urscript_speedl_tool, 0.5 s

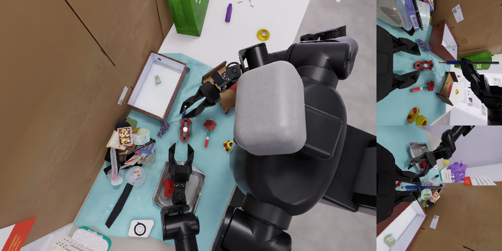R -19 862 199, -78 34 -53, -56 0 83, 16. L -29 988 87, 3 48 88, 100 7 -7, 52. Camera 1059, 0 98 18, 100 0 0

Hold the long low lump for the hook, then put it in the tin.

speedl(in_tool([0.000, 0.000, 0.000, 0.00, 0.00, 0.00]), a=5) # right
rq_move(255) # right
speedl(in_tool([-0.054, 0.019, 0.032, -0.08, -0.43, -0.11]), a=5) # left
rq_move(98) # left
